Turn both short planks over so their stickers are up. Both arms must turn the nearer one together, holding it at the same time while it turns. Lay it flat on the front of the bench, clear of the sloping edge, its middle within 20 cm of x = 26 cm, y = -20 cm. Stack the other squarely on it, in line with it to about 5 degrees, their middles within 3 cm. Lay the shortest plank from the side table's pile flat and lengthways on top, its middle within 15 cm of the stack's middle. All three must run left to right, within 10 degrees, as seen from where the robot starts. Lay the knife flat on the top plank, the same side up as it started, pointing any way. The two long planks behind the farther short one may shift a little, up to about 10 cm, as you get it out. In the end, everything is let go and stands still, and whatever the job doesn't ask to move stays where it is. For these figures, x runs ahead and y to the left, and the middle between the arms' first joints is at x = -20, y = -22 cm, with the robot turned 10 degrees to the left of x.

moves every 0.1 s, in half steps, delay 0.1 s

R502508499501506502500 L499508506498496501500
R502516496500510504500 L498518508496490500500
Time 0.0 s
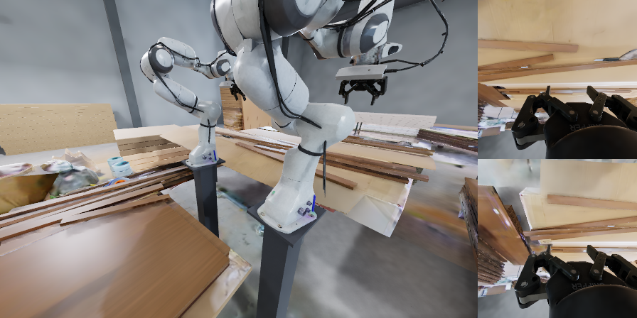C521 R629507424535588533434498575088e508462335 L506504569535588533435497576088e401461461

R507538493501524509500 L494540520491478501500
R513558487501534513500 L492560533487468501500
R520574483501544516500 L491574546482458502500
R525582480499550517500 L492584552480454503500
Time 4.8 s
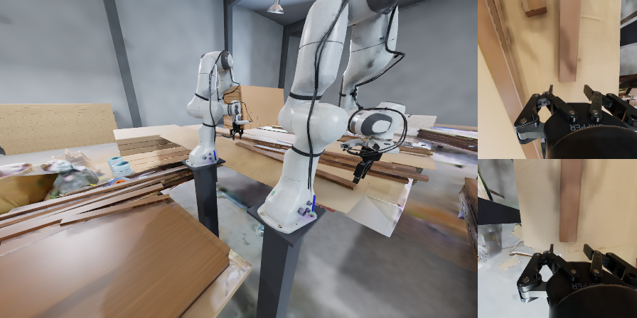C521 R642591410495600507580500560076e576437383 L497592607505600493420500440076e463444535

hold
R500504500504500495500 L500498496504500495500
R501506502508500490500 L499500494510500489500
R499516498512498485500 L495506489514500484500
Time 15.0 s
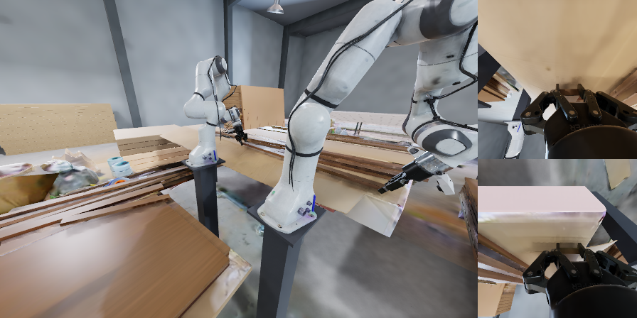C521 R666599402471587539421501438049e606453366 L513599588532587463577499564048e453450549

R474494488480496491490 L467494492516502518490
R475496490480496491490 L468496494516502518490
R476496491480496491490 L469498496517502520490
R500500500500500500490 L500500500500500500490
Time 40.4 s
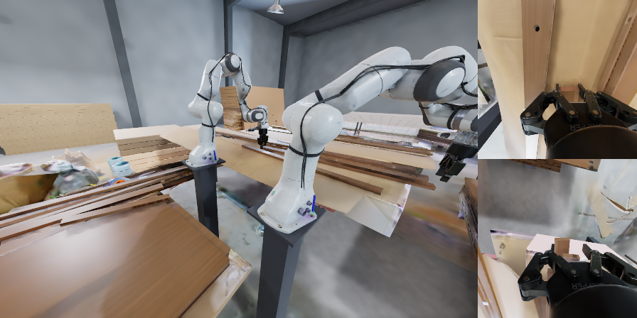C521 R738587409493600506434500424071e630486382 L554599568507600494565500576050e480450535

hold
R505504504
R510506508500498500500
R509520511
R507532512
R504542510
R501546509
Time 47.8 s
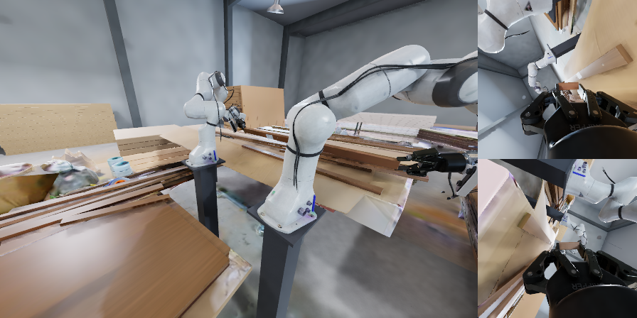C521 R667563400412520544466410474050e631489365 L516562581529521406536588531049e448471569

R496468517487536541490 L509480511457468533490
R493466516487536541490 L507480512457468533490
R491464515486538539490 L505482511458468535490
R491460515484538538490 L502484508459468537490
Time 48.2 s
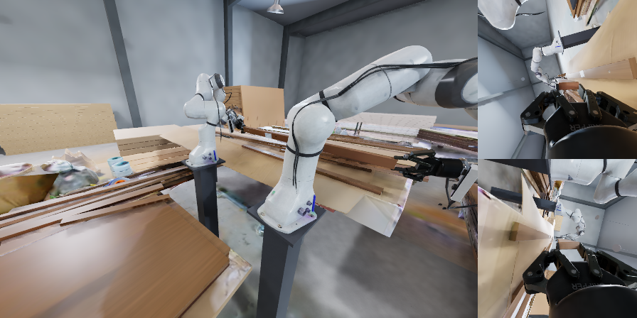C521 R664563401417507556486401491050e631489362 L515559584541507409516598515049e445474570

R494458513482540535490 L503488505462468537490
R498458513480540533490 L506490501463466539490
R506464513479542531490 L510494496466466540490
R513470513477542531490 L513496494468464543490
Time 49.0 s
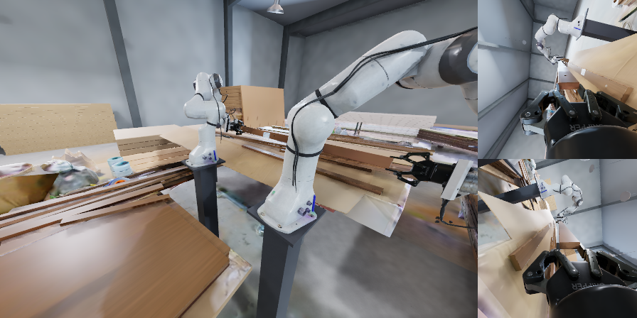C521 R661564402437503577522405522050e625477360 L514561587564499424481597483049e441471568

R524478513468540524490 L509498488479464553490
R526478512467538523490 L509500488481466554490
R527480514464538522490 L507502489482466555490
R527482514463536520490 L507504489482468555490
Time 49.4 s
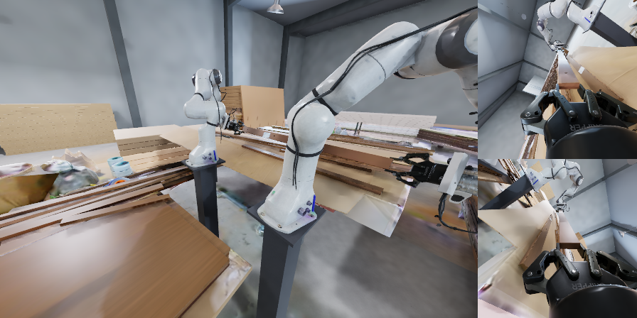C521 R660565402446510584537413534049e621471361 L514562587573506432465589471049e442464563

R529482513462534519490 L507504489485470556490
R528484511459534518490 L506504487488472557490
R528484511458532516490 L506504487489472558490
R529486508457530517490 L504504488491474557490
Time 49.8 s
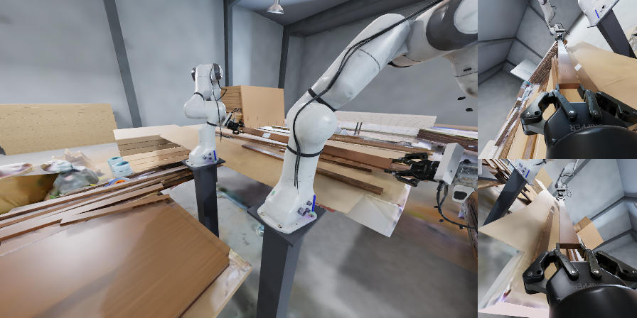C521 R661567402456525587553430547049e614462364 L514564587578521441447573457049e444456555

R529490508456528516490 L503508486493474558490
R529496508455526514490 L502512485493476558490
R526506508453524512490 L501520486493478558490
R522512505453522512490 L497528483493480558490
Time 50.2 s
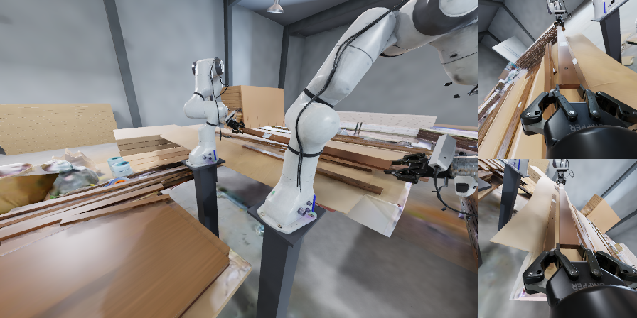C521 R661569402462540584564446555049e609455368 L515567588576537446436557449049e447450549

R520516502452518513490 L494534483493482561490
R517518501453516515490 L490538480493486561490
R517518501452514513490 L487538480493488561490
R520518502453512512490 L486538478493490561490
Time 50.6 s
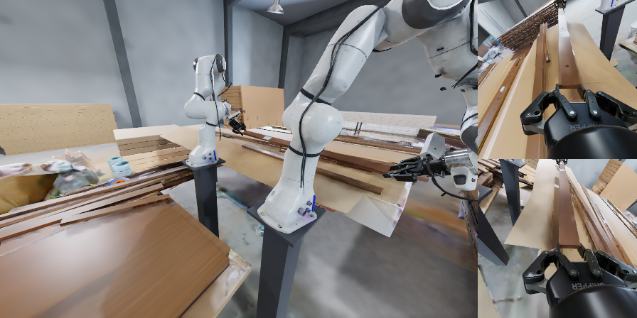C521 R661576401463559572573471562049e604451373 L515573588566557450427533441049e452447544

R521520504453510508490 L485540479497492560490
R524522504453508503490 L485542479502492560490
R524528504454508493490 L484546482514494557490
R526532505453508484490 L482550483522494555490
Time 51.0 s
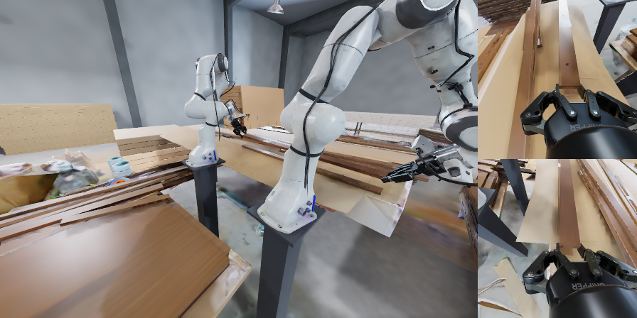C521 R661584400461574555576492564049e602450378 L515581588550572452423512438049e456446542

R524530504459506478490 L482546483528496549490
R524522504465506477490 L481538481526496543490
R522512505471504480490 L481526481524498535490
R522498505483504484490 L481512481517498525490
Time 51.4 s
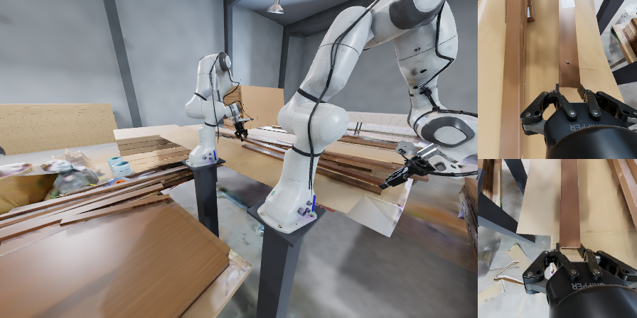C521 R662592399469587537576500565049e600448382 L514590589534586462422504438049e460446540

R521494508487504487490 L483506480514498519490
R521492508491504489490 L483504480513498518490
R522494510491504489490 L484506482513498518490
R525494510490504487490 L485506483513496518490
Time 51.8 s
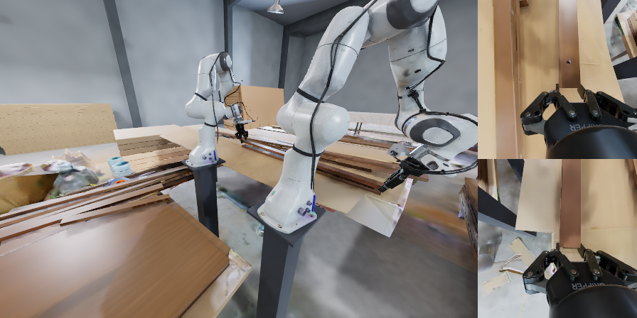C521 R661595398472591531576501564049e598448384 L513593589528590467422502438049e462446539

R525492510493504488490 L487502482511496514490
R526490512494504490490 L488502484510496513490
R523494511494504490490 L488502484508496514490
R523494511496504493490 L488500484507498512490
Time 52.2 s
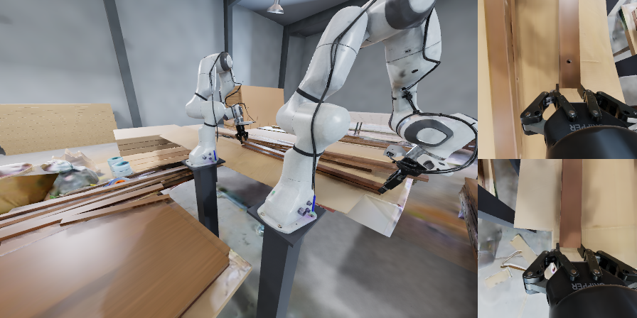C521 R662596398475593527576501565049e598447385 L513595589525592471422502438049e463446539

R522494512498504492490 L488496484506498510490
R522492512499504494490 L488496484505496509490
R522492512500504496490 L488494484502496508490
R522492512 L488494484502496508490
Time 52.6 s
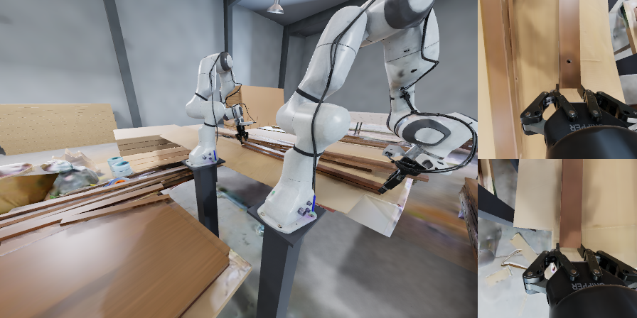C521 R662596398476593527576501564049e597447385 L513596589524593472422502438049e463446539

R522492512 L488494484502496508490
R522492512 L488492484502496508490
R521492511 L491490485
R517492508 L494490487
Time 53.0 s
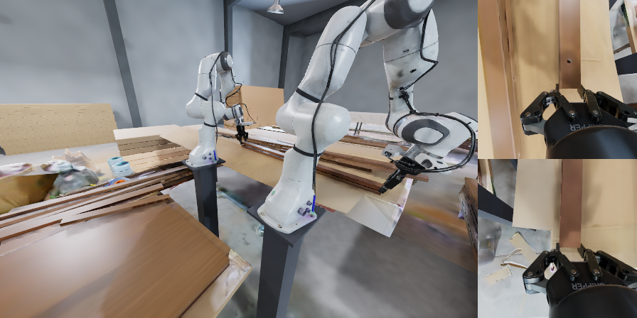C521 R663596399478594526576501564049e597447385 L512596588522594473422500437049e464445537

R514492508 L498494492
R511494507 L500498496
R506496506
R503498505 L503504501
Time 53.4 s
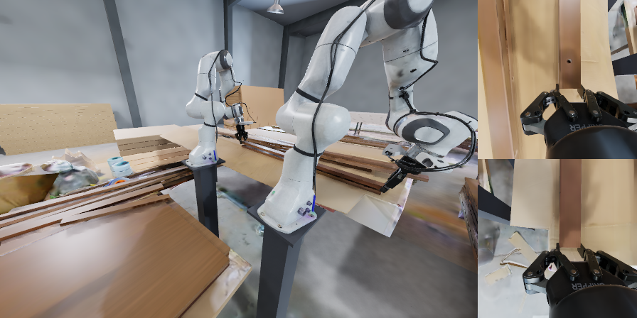C521 R665595399479594526577500564049e597447385 L511594586521594474423499436049e463444535

R500498504 L504504502
R500498504 L502504503
R498500504 L502502503
R497500502 L504502502
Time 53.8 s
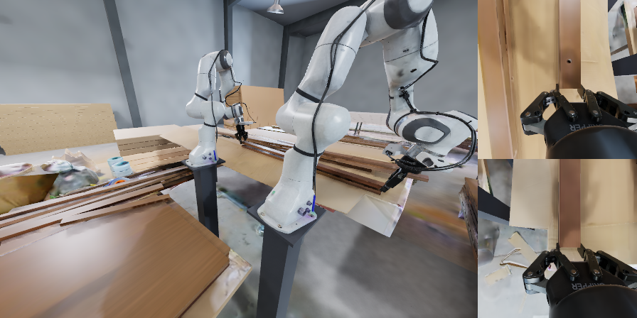C521 R665595399479594526577500563049e597447385 L511594586521594474423499436049e463444535

R497502502 L504502502
R496502500 L504502502
R496502500 L504502502
R496502500 L504502502
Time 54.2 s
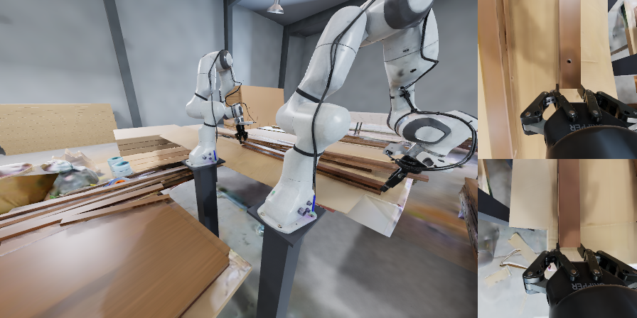C521 R665595400479594527578500563049e597447385 L511594586521594474423499436049e463444535

R496502500 L504502502
R497502502 L504502502
R497506502 L505506504
R498508501 L507510503
R497508499500498500517 L507510503499502498517
R497508499500498500517 L506510501499502498517
R497508499500496500517 L503508501499502498517
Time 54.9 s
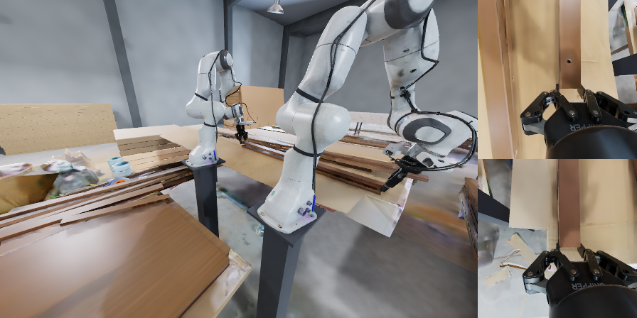C521 R665595400479594528578500562055e597447385 L512595586521594473423499437057e463444536

R498508497499496498511 L504508502501500497509
R503508489 L502508508
R503508486 L502508511
R503508486 L502508511
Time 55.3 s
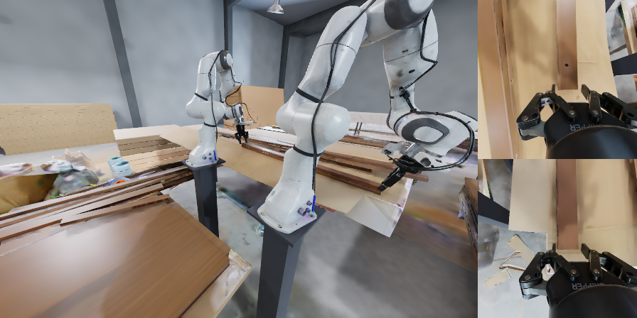C521 R664595401478593529578500562066e597447385 L512595586521594472422499438066e464444536

R503508486 L502508511
R503508486 L501506509
R501508490 L501506506
R499508491 L502502503
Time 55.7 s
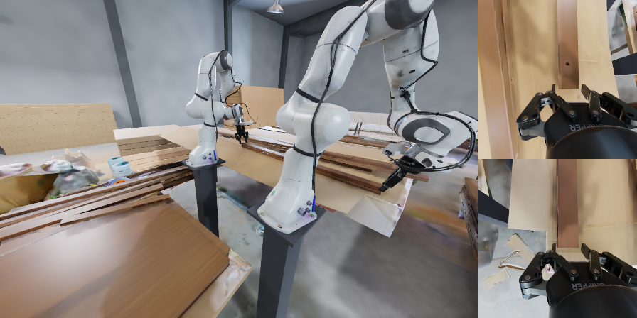C521 R665595400479594528578499563066e597447385 L512595587521594473422500437066e464445536

R499500494 L500494504
R500492493 L500486504
R504474491 L495470508
R507460489 L491454508
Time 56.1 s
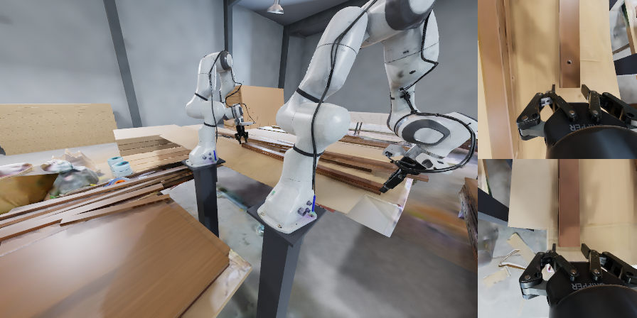C521 R665596399479594527577499563066e597447385 L512595588522594474423501436066e463445537

R509436488 L473438510499500503500
R506416491 L458422507500500504500
R497396495502502503504 L430418508506500510500
R487384498 L407422505511498514500
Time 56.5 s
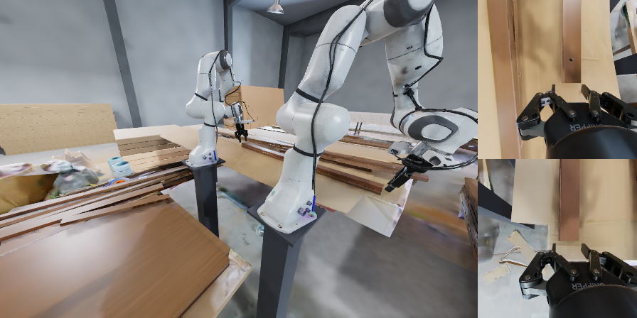C521 R667590396479594526576499565066e594445383 L510590592523594475423502436066e461443534

R483398503 L409436497509498515500
R475398506501504502507 L400448486509494518500
R466400507499504503506 L395454482510494520500
R458400507499504503506 L392458484512492519500
